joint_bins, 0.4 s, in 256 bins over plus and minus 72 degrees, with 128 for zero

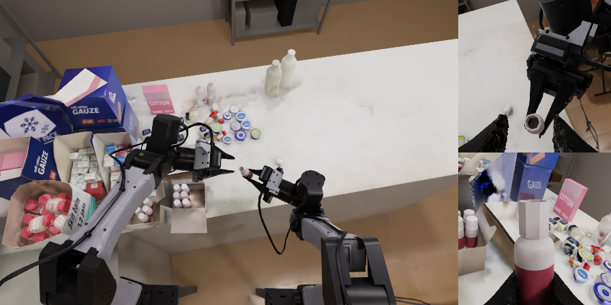R joints 2 93 27 52 -60 -27, 339 -70 152, 46 88 -13, 87 -41 26, 21. L joints -15 93 72 -28 64 58, 327 -15 247, 4 -94 -33, -98 3 -21, 35. Camera 52 -23 878, 44 1 -90, 3 -100 0

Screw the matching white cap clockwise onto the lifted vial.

103 128 131 128 128 128 29 121 159 151 128 118 129 135
